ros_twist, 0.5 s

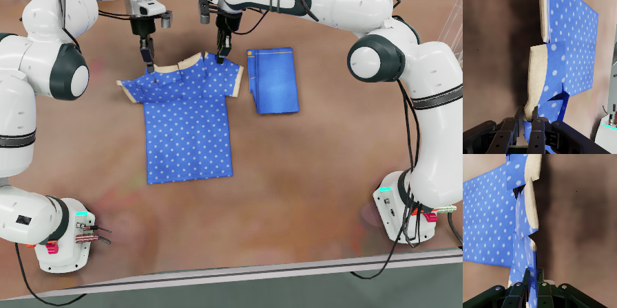R 494 6 76, -48 25 -84, 88 7 -47, 12. L 488 240 64, -71 -1 -71, -71 -1 71, 11. Camera -153 14 1202, 27 -2 -96, -8 -100 -1

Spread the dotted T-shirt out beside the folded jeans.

right_twist: {linear: {x: -0.001, y: 0.000, z: 0.000}, angular: {x: 0.00, y: 0.00, z: 0.00}}
right_gripper: {position: 0.000}
left_twist: {linear: {x: 0.000, y: 0.000, z: 0.001}, angular: {x: 0.00, y: 0.00, z: 0.00}}
left_gripper: {position: 0.000}
